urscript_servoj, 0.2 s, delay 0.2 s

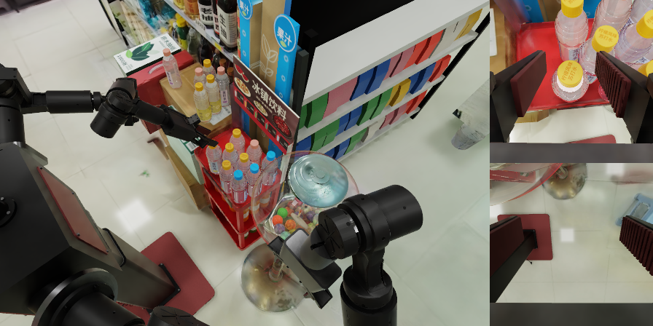R joints -67 14 135 -111 126 142 70, 329 -462 352, 1 2 -100, -2 -100 -2, 86. L joints 11 93 -43 -99 -35 121 -82, 462 49 231, 56 -11 -82, -18 -98 0, 48. Camera 182 -476 1038, 32 39 -86, 76 -65 -1
servoj([-1.1649, 0.2431, 2.3498, -1.9455, 2.1907, 2.4745, 1.2246]) # right
rq_move(0) # right
servoj([0.1847, 1.6171, -0.7439, -1.7342, -0.6041, 2.1056, -1.4361]) # left
rq_move(112) # left

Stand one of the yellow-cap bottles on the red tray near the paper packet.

servoj([0.2353, 1.6030, -0.7107, -1.7407, -0.5722, 2.0600, -1.4364]) # left
rq_move(107) # left
